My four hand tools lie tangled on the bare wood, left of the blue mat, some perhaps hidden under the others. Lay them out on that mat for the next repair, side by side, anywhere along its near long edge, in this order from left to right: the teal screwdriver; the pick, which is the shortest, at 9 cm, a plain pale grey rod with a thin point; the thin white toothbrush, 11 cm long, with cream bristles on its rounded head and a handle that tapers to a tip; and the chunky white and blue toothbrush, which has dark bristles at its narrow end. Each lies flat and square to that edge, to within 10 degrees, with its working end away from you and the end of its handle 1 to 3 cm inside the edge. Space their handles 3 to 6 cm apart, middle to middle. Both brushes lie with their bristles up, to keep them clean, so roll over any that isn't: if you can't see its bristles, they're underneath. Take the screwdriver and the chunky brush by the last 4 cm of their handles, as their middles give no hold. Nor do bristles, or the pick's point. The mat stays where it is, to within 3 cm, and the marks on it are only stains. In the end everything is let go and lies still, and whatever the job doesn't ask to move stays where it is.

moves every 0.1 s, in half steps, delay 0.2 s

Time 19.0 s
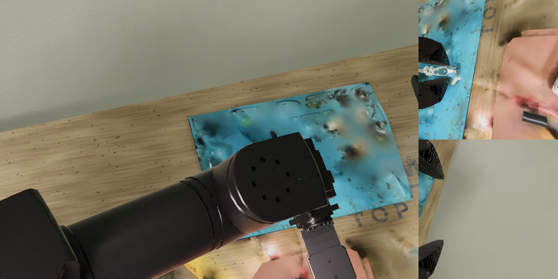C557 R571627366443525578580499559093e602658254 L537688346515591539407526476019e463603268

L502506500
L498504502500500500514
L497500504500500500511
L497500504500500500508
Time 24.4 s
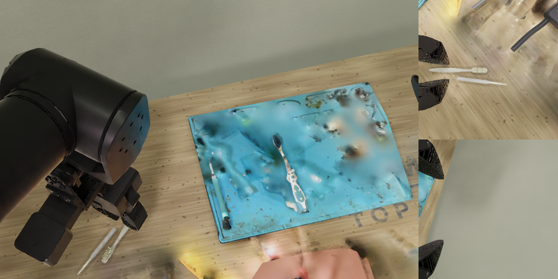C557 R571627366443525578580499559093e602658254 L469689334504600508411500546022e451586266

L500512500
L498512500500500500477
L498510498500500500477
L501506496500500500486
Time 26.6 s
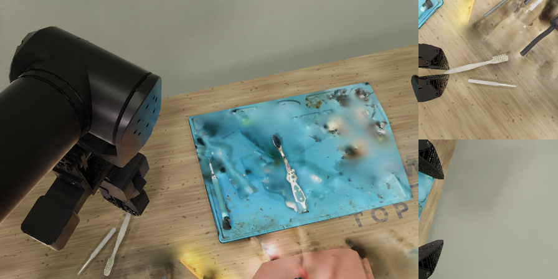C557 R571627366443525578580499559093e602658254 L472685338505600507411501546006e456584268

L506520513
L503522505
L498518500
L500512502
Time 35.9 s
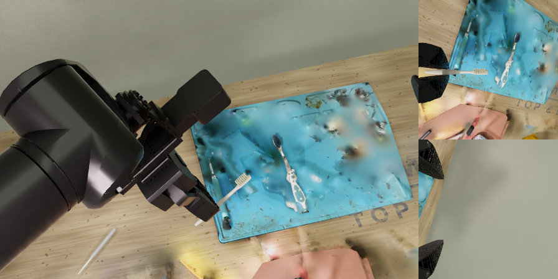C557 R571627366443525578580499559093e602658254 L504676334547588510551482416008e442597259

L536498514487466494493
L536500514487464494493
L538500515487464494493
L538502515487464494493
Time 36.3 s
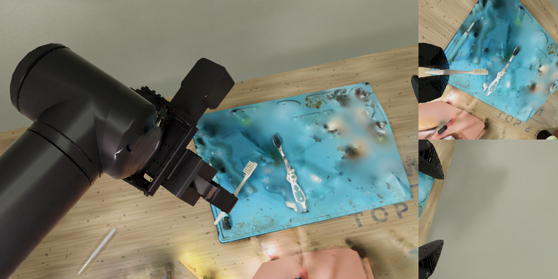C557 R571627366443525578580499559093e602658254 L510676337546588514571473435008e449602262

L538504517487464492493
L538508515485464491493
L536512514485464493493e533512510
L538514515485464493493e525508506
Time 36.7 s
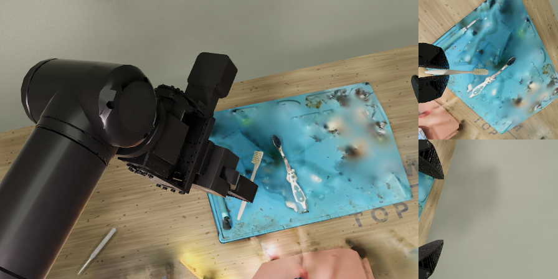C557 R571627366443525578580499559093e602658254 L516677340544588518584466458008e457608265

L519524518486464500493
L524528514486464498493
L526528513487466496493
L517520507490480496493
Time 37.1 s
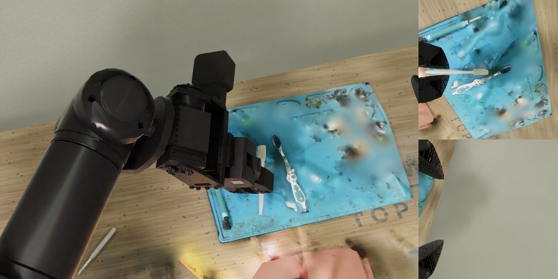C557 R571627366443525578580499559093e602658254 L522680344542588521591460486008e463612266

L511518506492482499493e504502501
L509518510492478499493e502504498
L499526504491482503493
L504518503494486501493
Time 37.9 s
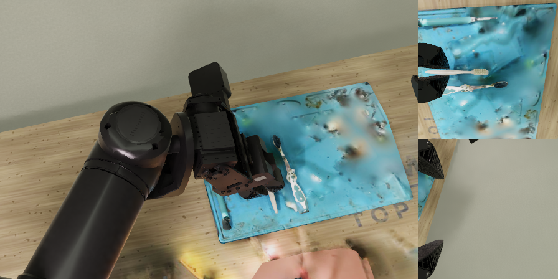C557 R571627366443525578580499559093e602658254 L526686347538590523590458513008e466617264

L492512501
L498508500
L498508500498500502514
L500504500498500502512
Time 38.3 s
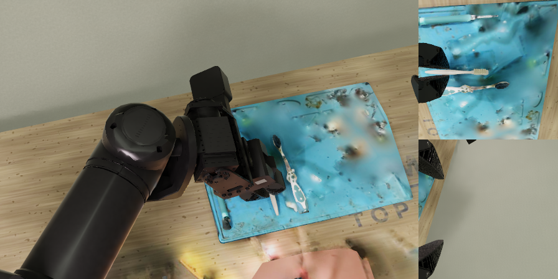C557 R571627366443525578580499559093e602658254 L526688347539589523590458513008e466616265

L500502500500500502509
hold
hold
hold
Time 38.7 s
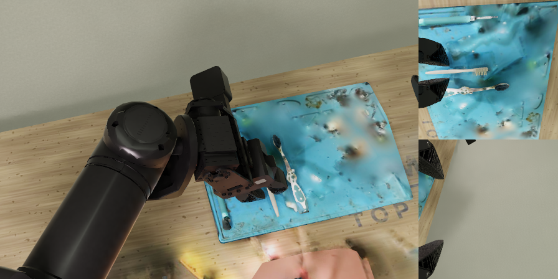C557 R571627366443525578580499559093e602658254 L526688347538590522590459513018e466615265

hold
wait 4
L492482497
L485464491
L466454486499510506500
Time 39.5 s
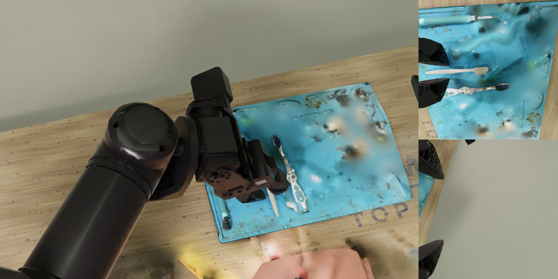C557 R571627366443525578580499559093e602658254 L526688347537590522590459513018e466615265

L448456481497518516500
L434470485499520520500
L430488484497522518500
L440498486496516513500
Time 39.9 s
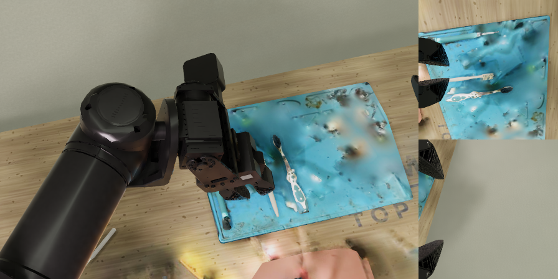C557 R571627366443525578580499559093e602658254 L518681343532593517594466506018e462611266

L443498488496514513500
L440502482495520515500e506448515
L445500489496516513500e504450513
L433502487495518517500
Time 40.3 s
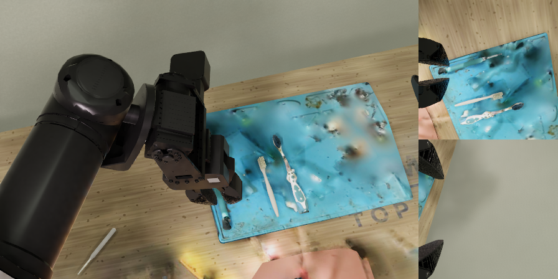C557 R571627366443525578580499559093e602658254 L506681339525596510597476493018e462604268

L432504482493520517500
L447500487496516513500
L447500487494518513500
L439502479491522515500e513458508
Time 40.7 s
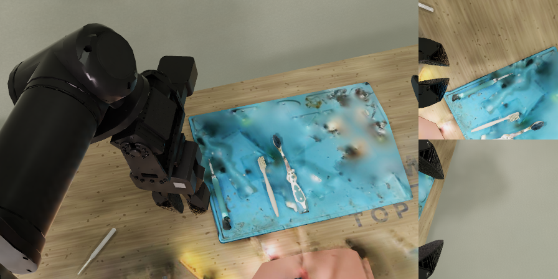C557 R571627366443525578580499559093e602658254 L493682335515599504597486481018e464595270

L448498485494518513500e507462505
L434502485493518517500
L430504480491522517500
L448502483492520513500
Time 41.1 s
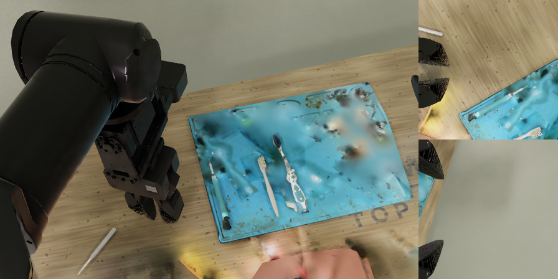C557 R571627366443525578580499559093e602658254 L481682332507600497595492468018e465588271

L456502486492516511500
L457502489492514509500
L464502488493512507500
L469500491495510507500
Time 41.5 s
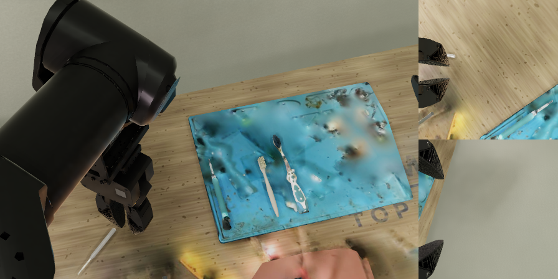C557 R571627366443525578580499559093e602658254 L470683329499600491590497457018e465586272

L481500495497508506500
L485500495497506504500
L487500496498506502500
L485498495498504502500
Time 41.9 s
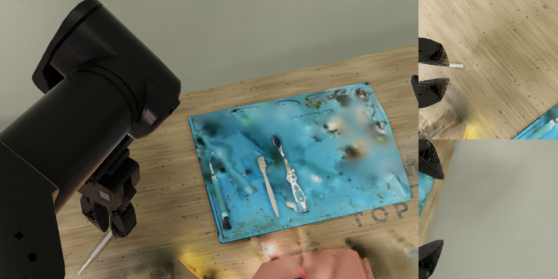C557 R571627366443525578580499559093e602658254 L465684327494599488587499451018e465585271

L485498495498504502500
L486498498497504504500
L487500496497504504500
L494500499
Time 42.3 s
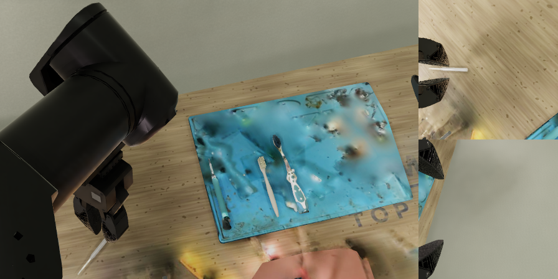C557 R571627366443525578580499559093e602658254 L461684326492599486585500448018e464584271

hold
hold
hold
hold
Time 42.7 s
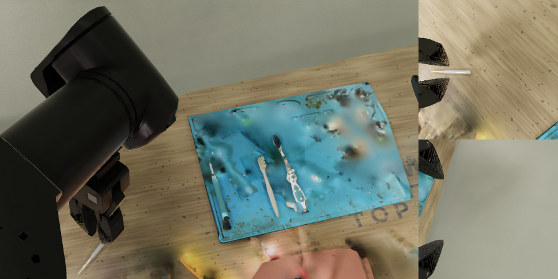C557 R571627366443525578580499559093e602658254 L460684325490598485585500447018e465584271

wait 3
L500522500
L500546500
L501544496
L500528498
L500512502
L502506498
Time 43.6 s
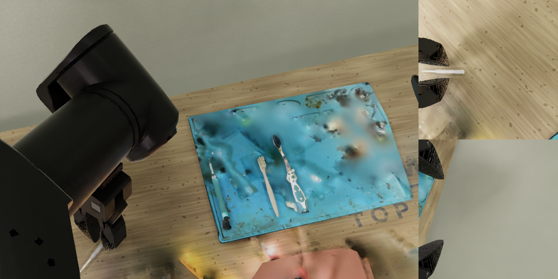C557 R571627366443525578580499559093e602658254 L460690325491599486584500447018e466588272

L502504498500502500482
L502504498500502500482
L500504498500500500489
L498504500500500500494
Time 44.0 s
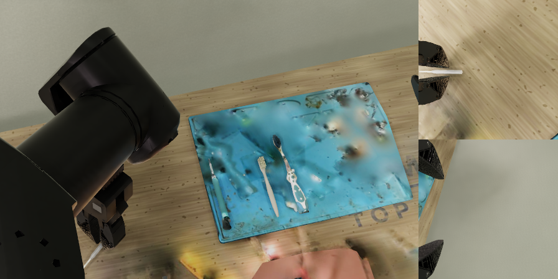C557 R571627366443525578580499559093e602658254 L461691326491599486584500446009e466589272

L498504498498500500494
L498504498498500500494
L498488498
L498474498
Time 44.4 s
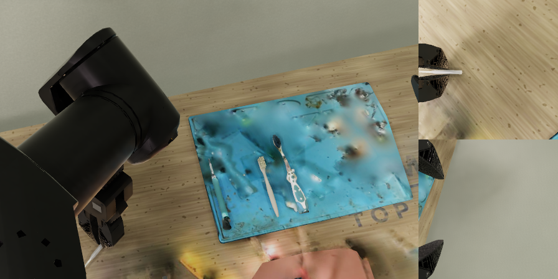C557 R571627366443525578580499559093e602658254 L461691326491599485584500446006e466588272

L498448500
L500432500
L500454502
L500486502
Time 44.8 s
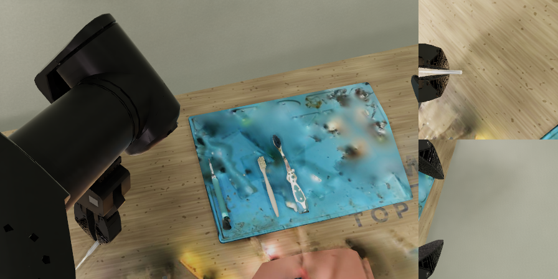C557 R571627366443525578580499559093e602658254 L460684325490598485584500446006e465585271

hold
hold
hold
L516500503501514496494
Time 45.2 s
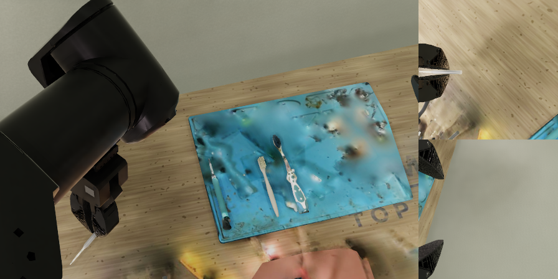C557 R571627366443525578580499559093e602658254 L460680326490598485584500446006e464581271

L529500507503530492494
L533498508503536492494
L531496507503536492494
L533498508503536494494
L531498507503536494494
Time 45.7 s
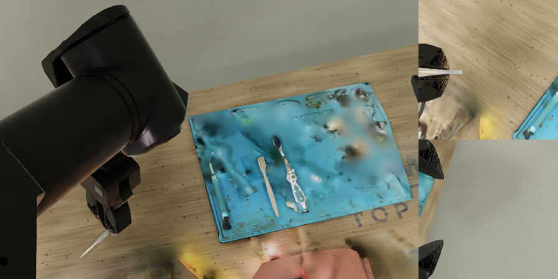C557 R571627366443525578580499559093e602658254 L466680327493599489571497430006e461578270

L533498508503538494494e477500492
L529498507503536494494e475504490
L544502503502536490494
L537498506503536492494
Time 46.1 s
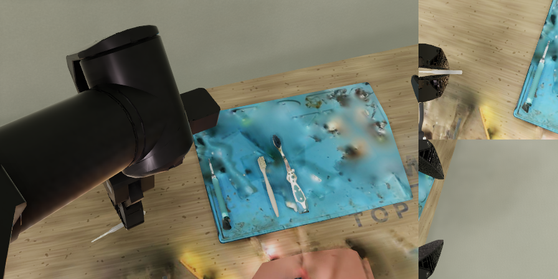C557 R571627366443525578580499559093e602658254 L472680330494600494549497413006e458575268

L531496507505536495494
L531498507505536497494
L533500508505536497494e485510495
L533498508505536497494e481516493
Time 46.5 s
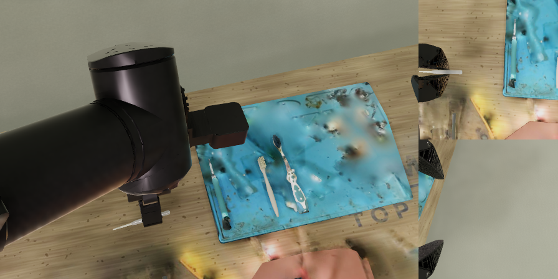C557 R571627366443525578580499559093e602658254 L480680332498600497524498403006e455574267

L540500505503534492494
L539500507505536495494
L533500508507536497494
L531498507507536497494
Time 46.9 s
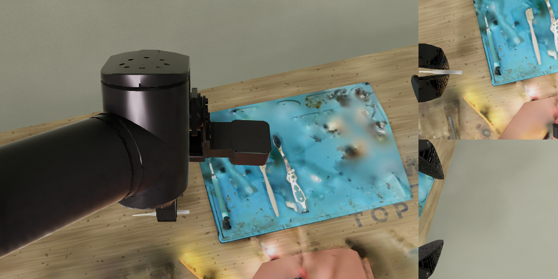C557 R571627366443525578580499559093e602658254 L488680334500600502497502400006e453576266

L531498509506536499494e492514499
L531498509506534499494e492520499
L542502505505534495494
L537498508507536497494
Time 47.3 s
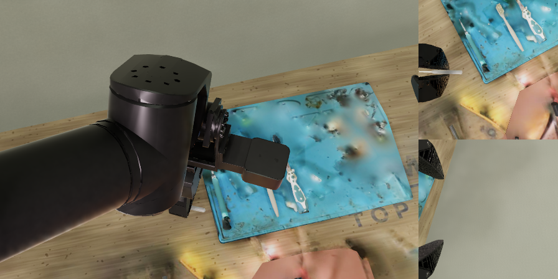C557 R571627366443525578580499559093e602658254 L494679336502600506470507405006e453576266

L532498512508536499494
L532498512508534501494
L532500512508534501494e504522503
L534500514508536499494e502528502
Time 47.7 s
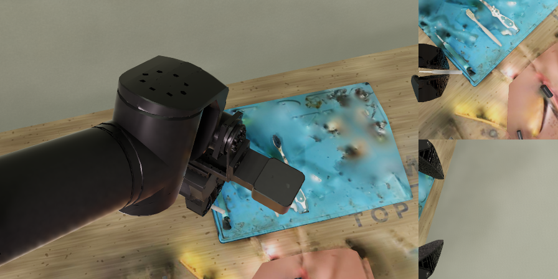C557 R571627366443525578580499559093e602658254 L502679337506599510446511417006e453578266

L539502509507534497495
L534502514508534499495
L536506512510534502495
L532512512510534504495e515526507
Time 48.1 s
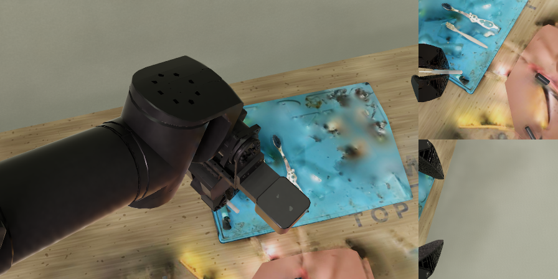C557 R571627366443525578580499559093e602658254 L509680339508599514425515435006e454582267

L531518507508536503495e515534507
L531520507508532499495
L519510507506518499495
L508514503504516501495
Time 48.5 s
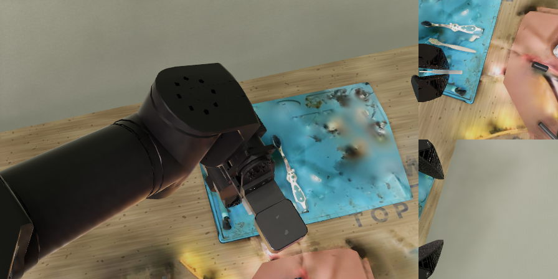C557 R571627366443525578580499559093e602658254 L515682341510598518411517458006e458586269

L506520503506520501494e504524501
L504520501506518503495e502528498
L508512499502512500495
L506508503
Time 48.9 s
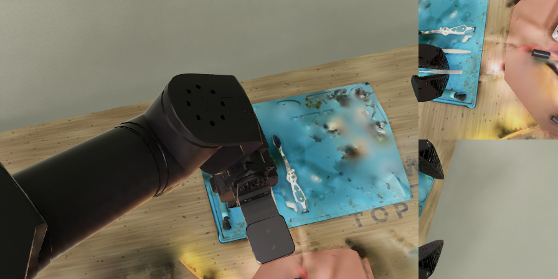C557 R571627366443525578580499559093e602658254 L516686342511597521405517473006e460588270

L503512505
L502516500e496526497
L500512500e495526495
L504506501
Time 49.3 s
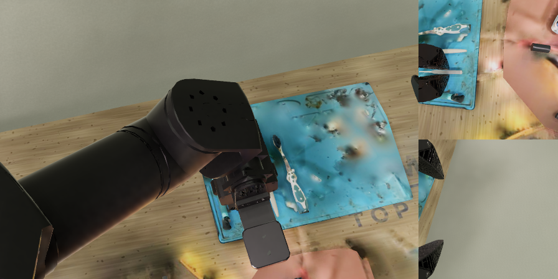C557 R571627366443525578580499559093e602658254 L517689342512597521404516477006e460591270

L501502504500498498514
L500500502500500498512
L502498502500500498509
hold
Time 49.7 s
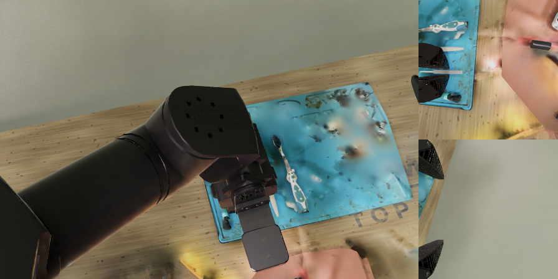C557 R571627366443525578580499559093e602658254 L517690342512597521404517476011e460594269

hold
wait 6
L497480495
L495462491
L495438493
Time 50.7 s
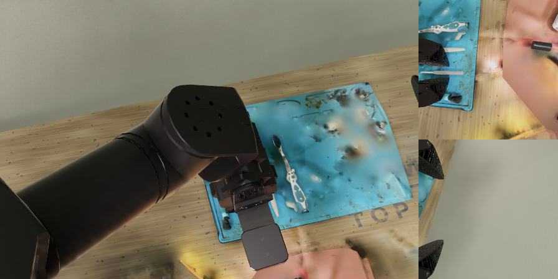C557 R571627366443525578580499559093e602658254 L517689342513597520404517476016e459593269

L497428491
L499428496502500500523e473482489
L500436498502500500523e481490491
L506464499502502498517
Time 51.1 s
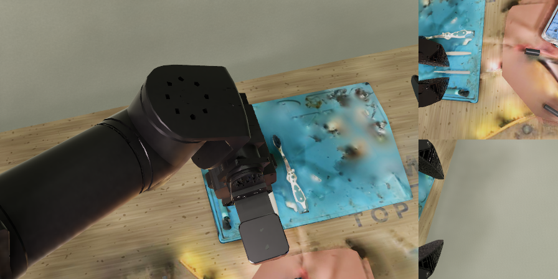C557 R571627366443525578580499559093e602658254 L515678340512597520404517476019e455588268

L504488499500502498506
hold
hold
hold
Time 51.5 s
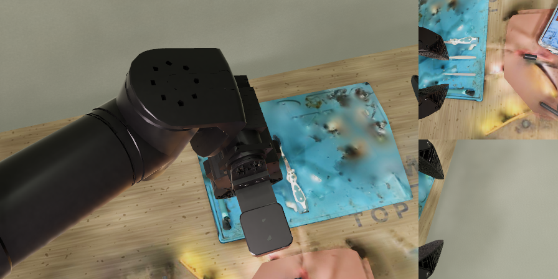C557 R571627366443525578580499559093e602658254 L516672340513597521404518476038e453587267

hold
hold
hold
hold
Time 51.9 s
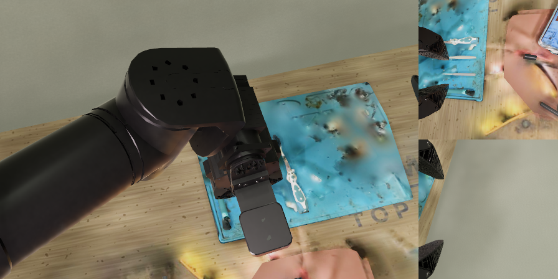C557 R571627366443525578580499559093e602658254 L516672340513597521404518476039e453587267

hold
hold
hold
hold
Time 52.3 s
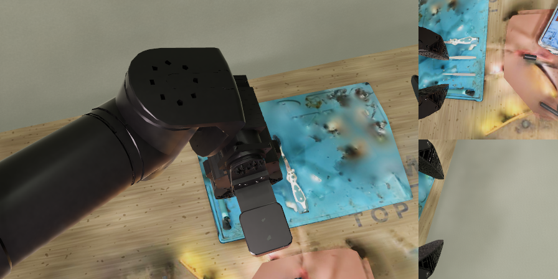C557 R571627366443525578580499559093e602658254 L516672340513597521404518476039e453587267

hold
hold
hold
hold
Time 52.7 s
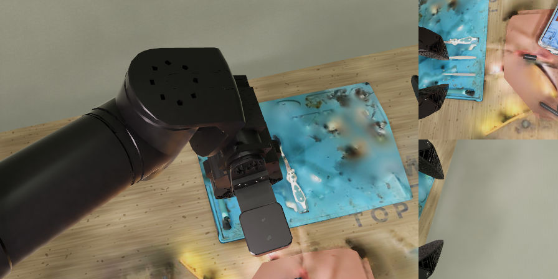C557 R571627366443525578580499559093e602658254 L516672340513597521404518476039e453587267

done
